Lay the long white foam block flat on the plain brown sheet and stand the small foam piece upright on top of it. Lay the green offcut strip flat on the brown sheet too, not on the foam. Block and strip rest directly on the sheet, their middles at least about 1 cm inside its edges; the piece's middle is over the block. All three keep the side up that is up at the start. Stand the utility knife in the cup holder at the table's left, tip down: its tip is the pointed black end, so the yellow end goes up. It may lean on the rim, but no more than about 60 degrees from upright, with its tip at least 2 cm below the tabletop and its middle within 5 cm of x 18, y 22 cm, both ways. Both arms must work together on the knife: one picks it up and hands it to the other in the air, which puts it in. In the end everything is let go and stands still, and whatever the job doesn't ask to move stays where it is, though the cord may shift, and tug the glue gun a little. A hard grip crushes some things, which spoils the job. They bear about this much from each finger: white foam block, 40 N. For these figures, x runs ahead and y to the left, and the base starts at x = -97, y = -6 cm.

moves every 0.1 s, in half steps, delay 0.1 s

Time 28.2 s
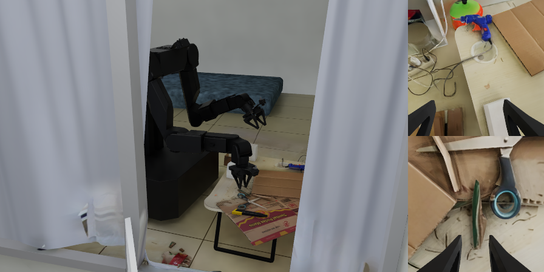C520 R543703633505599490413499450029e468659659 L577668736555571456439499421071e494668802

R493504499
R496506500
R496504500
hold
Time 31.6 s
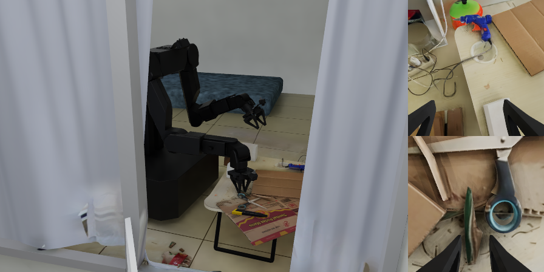C520 R542708631507599489413500450029e467659658 L577668736555571456439499421071e495668802

R501510506
R501510506
R502508508e504494489
R502508508503500501495e504494489
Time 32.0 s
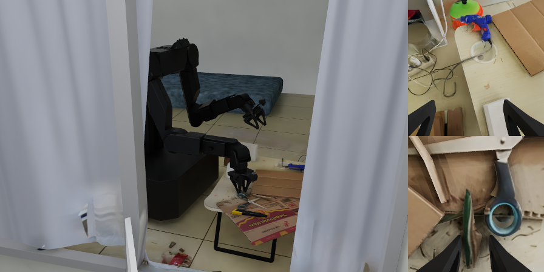C520 R542709631507599489413500450029e467659657 L577668736555571456439499421071e495668802

R501506506502498504495
R501506506502498504494
R503506507501498502494
R504506509503498501494
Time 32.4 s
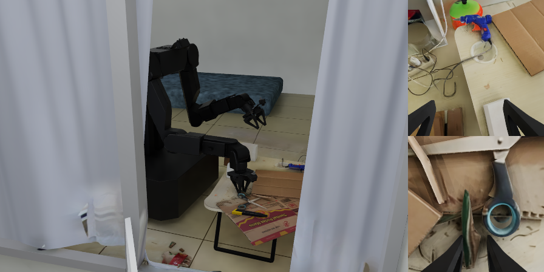C520 R542709630506599489413500450023e467658656 L577668736555571456439499421071e495668802

R502506508503500501494
R501506506503500501494
R501506506503500501494
R499506507503500501494
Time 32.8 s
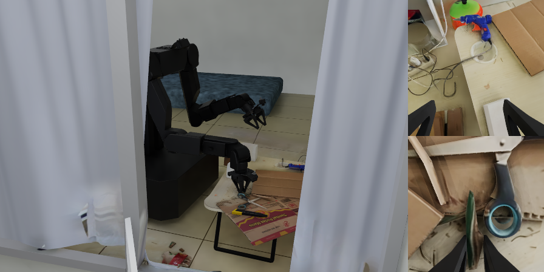C520 R542709630506599489413500450017e467658655 L577668736555571456439499421071e495668802

R499506507503500501495
R498506505501500502507
R498506505
R498506505
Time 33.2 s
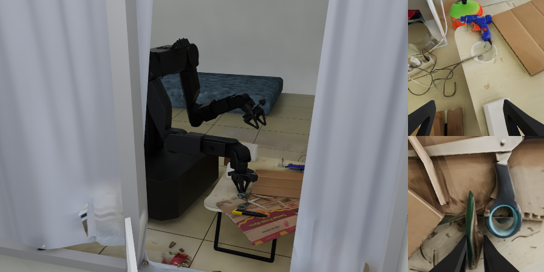C520 R542709630506599489413500450016e467658655 L577668736555571456439499421071e495668802

R499506507
R498506505
R499506507
R499506507
R499506507
R499506507
R499506507
R499506507
R499506507
R499506507
R499506507
R499490507
R499476507
R506462504499496498500
R513452496497494495500
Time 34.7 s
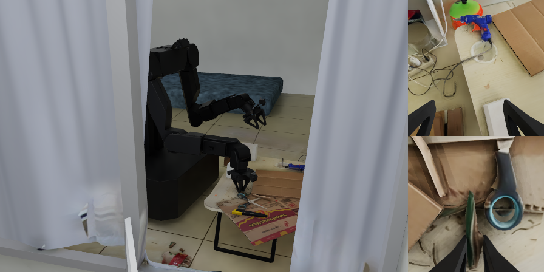C520 R541708633503600491414499450016e468658655 L577668736555571456439499421071e495668802

R532460493495484494500
R547470491495474494500
R561474498497468495500e536466469
R564482498496464497500e542460471
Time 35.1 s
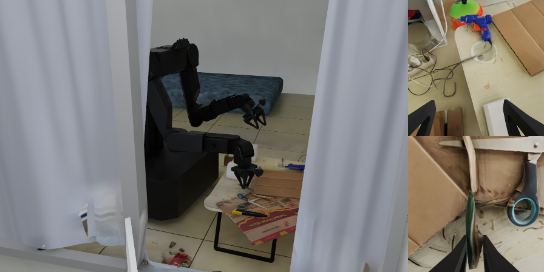C520 R547704635507600493422501437016e470656654 L577668736555571456439499421071e495668802

R559486494493462499500
R558490497497466499500
R559490503497468499500
R560488505497468499500
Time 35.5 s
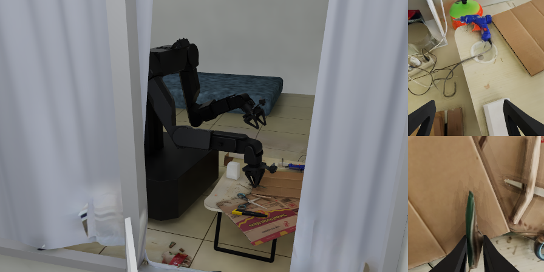C520 R559703635509599493442500418016e478649650 L577668736555571456439499421071e495668802

R549492510499476498500
R532498507500486500500
R515506504500492500500
R510506502
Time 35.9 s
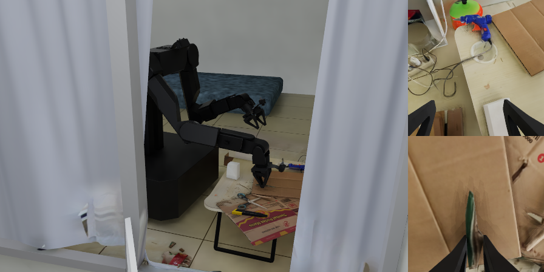C520 R566704636510599494455499411016e484643649 L577668736555571456439499421071e495668802

R512502503
R513500505
R515494504
R510494506
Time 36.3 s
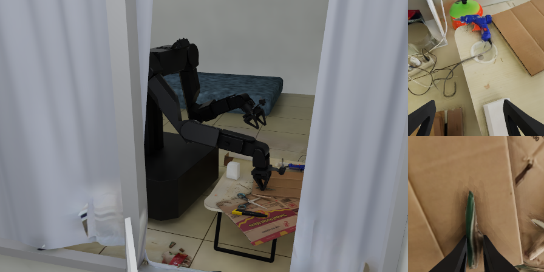C520 R566707636510599494456499410016e486642649 L577668736555571456439499421071e495668802

R507494505501498497518
R510492506501498497518
R508492503501500497512
R506492504
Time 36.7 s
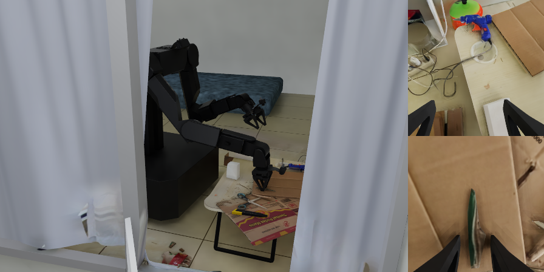C520 R567707636510599494456499410032e486642649 L577668736555571456439499421071e495668802

R505494502
R505494502
R505494502
R505494502
R504496503
R504496503
R504496503
R503496501
hold
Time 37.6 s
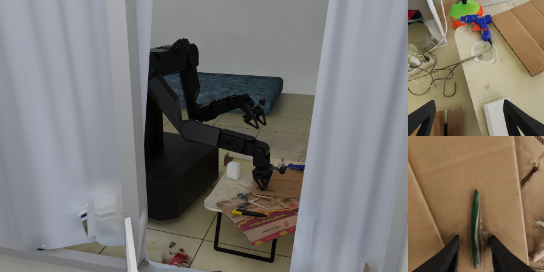C520 R567707637511599495456500410033e486642650 L577668736555571456439499421071e494668802

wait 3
R499480498 L489506501501498502500
R497460499 L480510501501496502500
R491438477496496495505 L462518500503492505500
R479430450494496492505 L445528495504490509500
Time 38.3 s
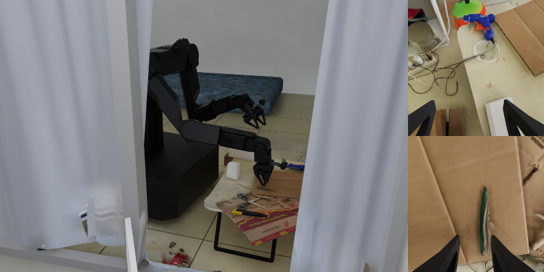C520 R568700639511599497457502410034e485642648 L576668738557572459441501419071e492668802

R460464402490494489500 L425534487503492510500
R453496378491490486500 L417536488502490510500
R440514365495494489500 L413538490503490512500
R437516362493496490500 L416536487503490512500e427504486
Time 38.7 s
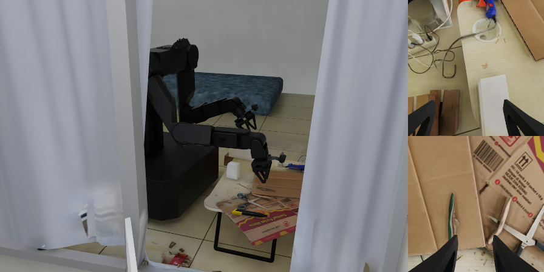C520 R565691623522597493466501406037e476642639 L563676738555577468449501414071e480671799

R441516366493494490500 L431528491502490510500
R441518371496494491500 L439524489502496508500
R441516375495498494500 L456516492501496506500
R447508379495498494500 L468510493500496504500
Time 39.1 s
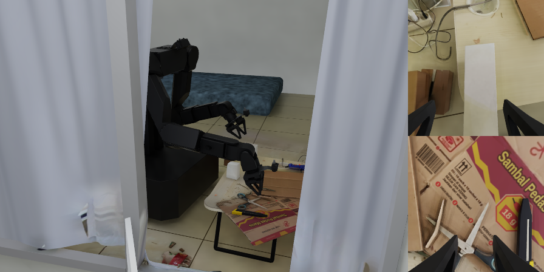C520 R556693600533594492474501403037e466638628 L552682738552581474455500411071e469671797

R464502411497498495500 L484502494
R468504433499502498500 L488500494e502498510
R477508466 L492498497e506498513
R482508482 L495498498
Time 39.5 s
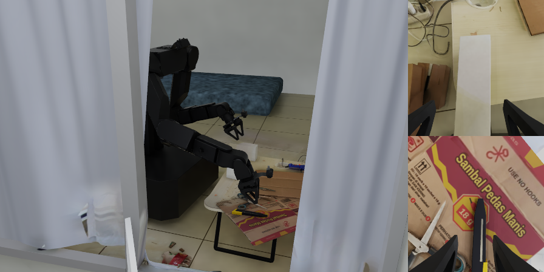C520 R551693585538592491477500403037e464632621 L549683737552582475457499410071e467671796

R490504487
R490502489
R490502489
R491502491 L496502500
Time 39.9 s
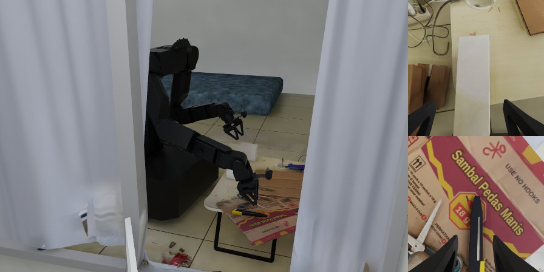C520 R551694585538592491476501403037e464632621 L549683736552582474457499410071e467671796

R491502491 L496502500
R494500492
R496500495
hold
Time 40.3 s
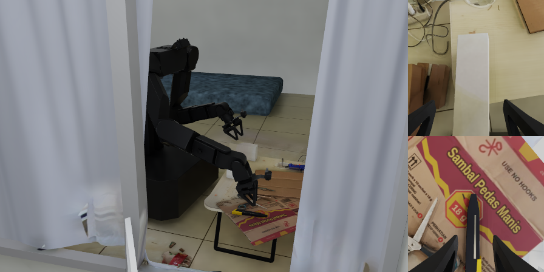C520 R550694584537592491476500403037e463632621 L548683736552582475457499410071e467671797

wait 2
L503516496500502500500
L505534491500504500500
L515556489504504503500
L524572486505502506500
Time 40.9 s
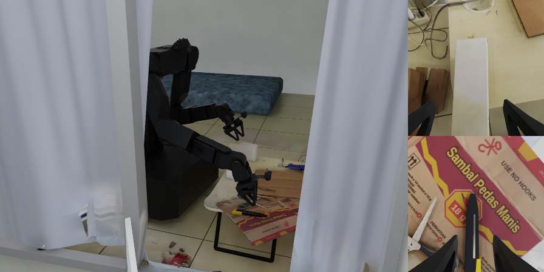C520 R550694583537592491476500403037e463631621 L550685735553580472456499410071e467671797

L527562487504500505500
L529542486
L520518491501500502492e525502497
L511508495499500503492e519500502
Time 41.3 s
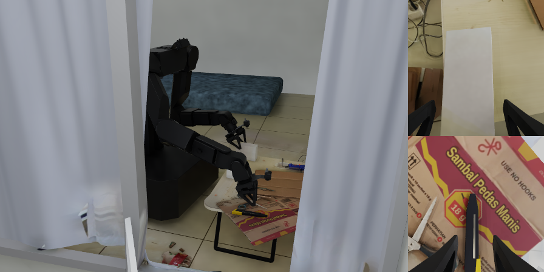C520 R550694583537592491476500403037e463631621 L553695733551582474455499411070e469671796

L512498497501500497485
L510498498502500499485
L508500494500500500485
L509498496499500498490
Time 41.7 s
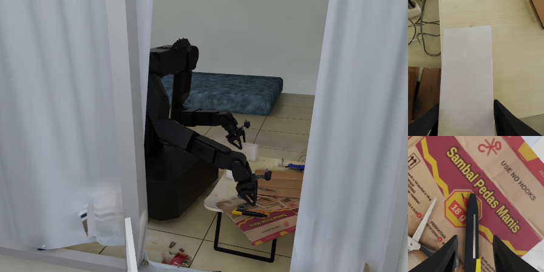C520 R550694583537592491476500403037e463631621 L553696733551582473455499411048e471671797

L507500497500500500494
hold
hold
hold
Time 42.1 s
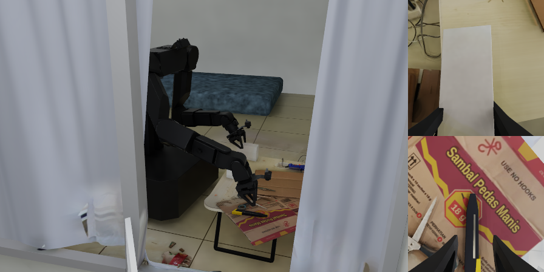C520 R550694583537592491476500403037e463631621 L554696733551582473455499411041e472671797

L500480500
L500462500
L504446498
L508442498497500495500
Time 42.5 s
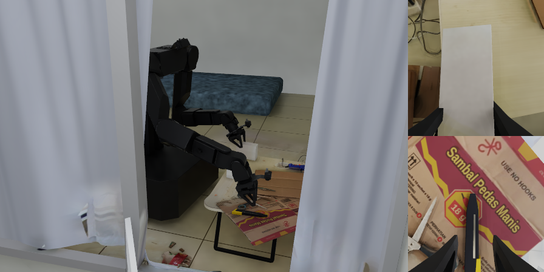C520 R550694583537592491476500403037e463631621 L553693733548584474455499411041e472671796

L505460497497500495500
L505478497497500495500
L500490500
L500492500
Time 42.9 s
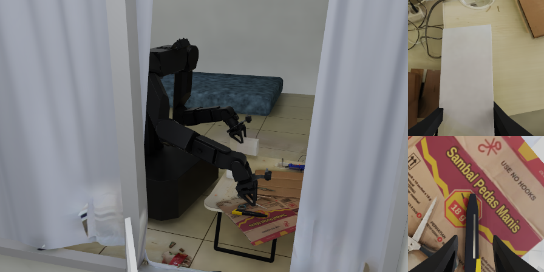C520 R550694583537592491476500403037e463631621 L554688733550583474455499411041e474671796

L500492500
L500492500
L500494500
hold
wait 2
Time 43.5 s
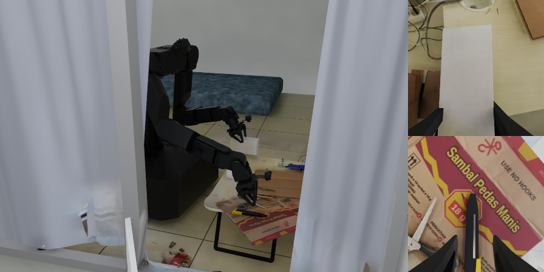C520 R550694583537592491476500403037e463631621 L554687733550582473455499411041e474671795

L508500480502506499500
L516500459500512500500
L534500417500522500500
L544508393501530502500
L549510375501534502500
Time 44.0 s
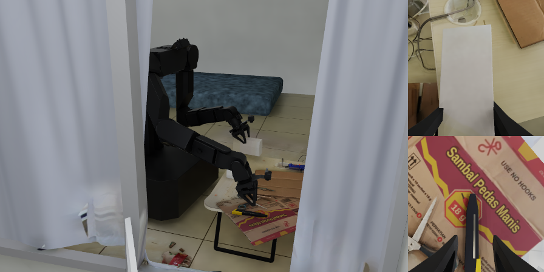C520 R550694583537592491476500403037e463631621 L559686723549581468445501417041e482671791

L549512370500534504500
L545516366501536506500
L548516369502534504500
L547518371503534505500e612452429
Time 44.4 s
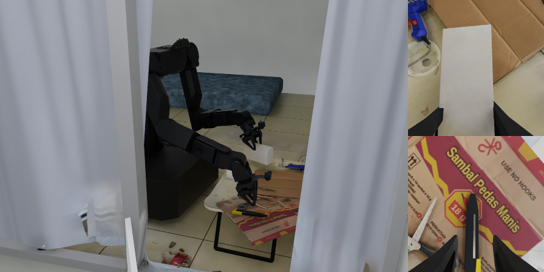C520 R550694583537592491476500403037e463631621 L569685697540581456426501433041e503668778

L546520372504534505500e613438426
L547520385507532501500
L541522390505530506500
L523538423506520508500
